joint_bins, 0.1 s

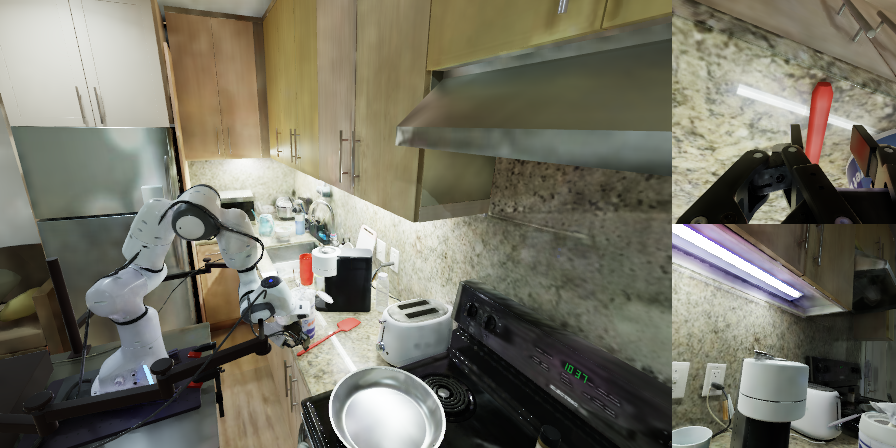R joints -31 31 20 -144 -8 191 -29, 520 -46 40, 33 12 -94, -33 94 1, 41. Camera 203 -1040 863, 40 86 -30, 91 -42 0

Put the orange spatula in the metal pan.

130 130 127 129 128 129 128 119
